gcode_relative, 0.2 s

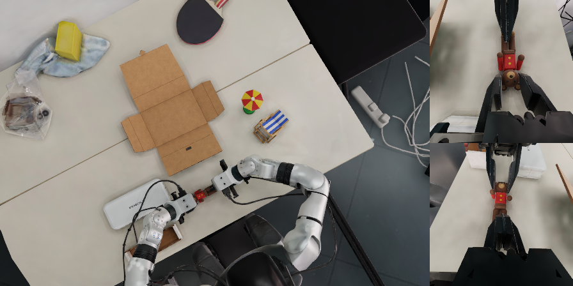R 260 -22 29, 2 80 -59, 100 -1 1, 0. L 259 53 21, -1 -69 -72, -100 2 -1, 27. Camera 223 -8 1354, 12 -7 -99, -50 -87 0

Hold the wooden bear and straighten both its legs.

T1 G91 G1 X-1.0 Y3.5 Z10.2 A-0.2 B-0.1 C0.2 S0.0
T2 G91 G1 X0.0 Y0.0 Z0.0 A0.0 B0.0 C0.0 S16.2
